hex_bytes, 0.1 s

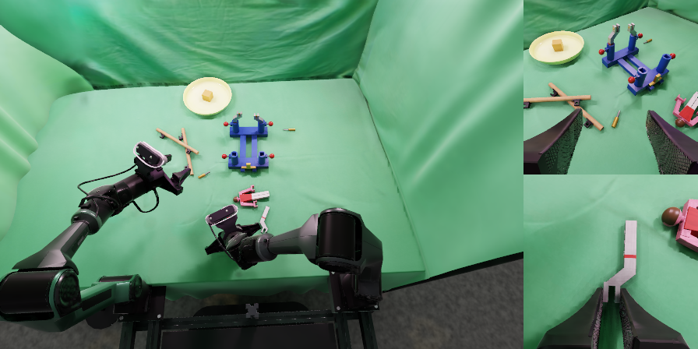R -87 869 245, -24 87 44, 89 1 46, 17. L -230 729 401, 52 50 69, 80 -1 -60, 69. Camera 883, 1 89 46, 100 -1 0

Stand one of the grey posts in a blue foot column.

8008008008007FF80EF008008008008008008004C8
